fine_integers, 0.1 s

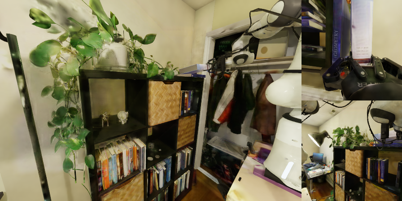R 576 -388 96, 97 21 -15, 14 5 99, 52. Camera 66 683 -46, 77 -61 -19, -61 -79 2
57632,-38812,9629,11804,14969,12610,5216

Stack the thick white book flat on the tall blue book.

56970,-37618,7599,10950,14942,13442,1236
